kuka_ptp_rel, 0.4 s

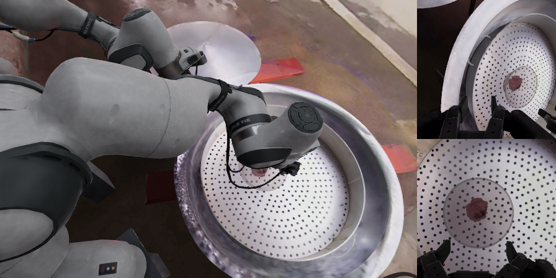R joints 56 15 -67 -128 26 137 -53, 555 -387 218, 11 4 -99, 42 -91 1, 89. L joints -34 6 -4 -127 -22 156 -49, 505 -96 278, 24 -38 -89, 45 -77 45, 41. Camera 227 -464 902, 31 37 -88, 77 -64 0

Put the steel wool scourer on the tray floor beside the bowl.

R: PTP_REL {A1 -4.35, A2 7.50, A3 6.24, A4 5.42, A5 4.33, A6 -2.17, A7 0.62}
L: PTP_REL {A1 -0.13, A2 0.15, A3 0.09, A4 0.16, A5 0.12, A6 0.02, A7 -0.14}
L: GRIP(40.4)
